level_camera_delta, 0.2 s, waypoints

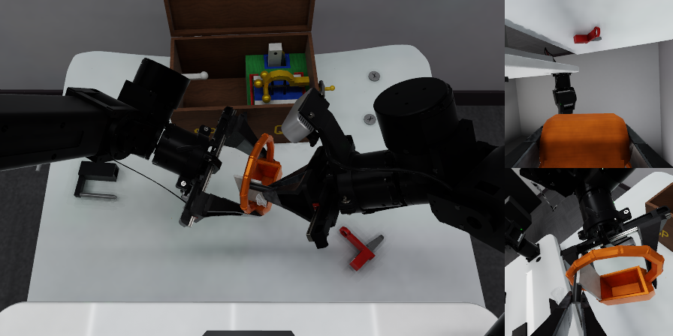R 24 463 186, -86 51 9, 36 45 82, 8. L 11 532 224, 89 36 -28, 32 -5 95, 72. Camera 691, 0 90 43, 100 0 0

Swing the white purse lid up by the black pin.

R499499500501500500515 L499501500499499500489
